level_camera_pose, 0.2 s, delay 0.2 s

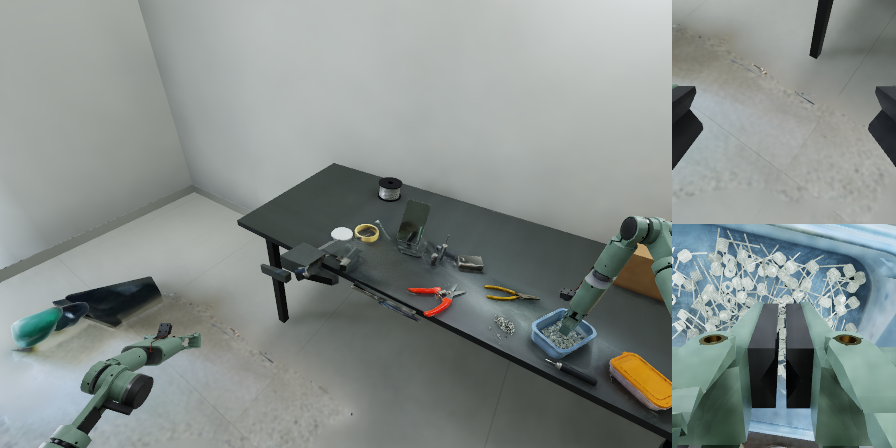R 618 731 541, -1 100 0, 80 1 60, 3. L -448 800 568, 0 67 74, 100 0 0, 75. Base. Camera 767, 0 58 82, 100 0 0
R655683385499600500580501560003 L388700392500567574600500500075 B500500500

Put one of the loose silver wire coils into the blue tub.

R655683385499600500580501560031
